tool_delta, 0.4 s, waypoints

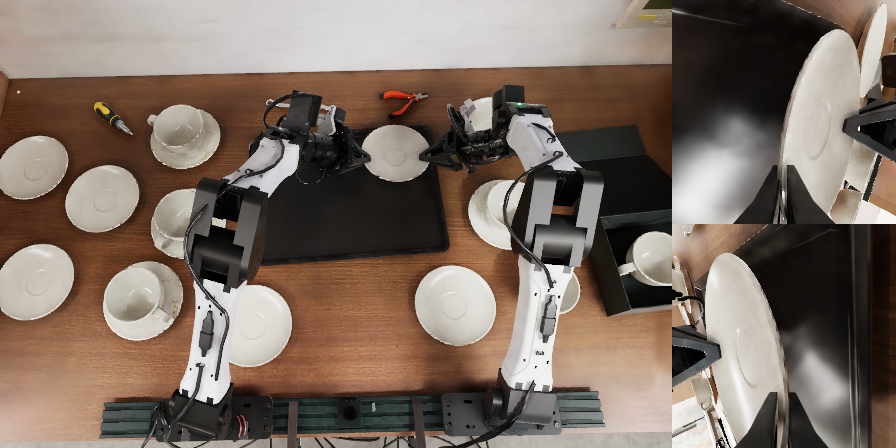R 179 875 477, -81 58 10, 57 81 -10, 6. L 50 874 475, 80 58 15, 57 -81 12, 5. Camera 920, -1 94 35, 100 1 0

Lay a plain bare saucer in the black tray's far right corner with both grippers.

R497503505499499497494 L495495505501498502495
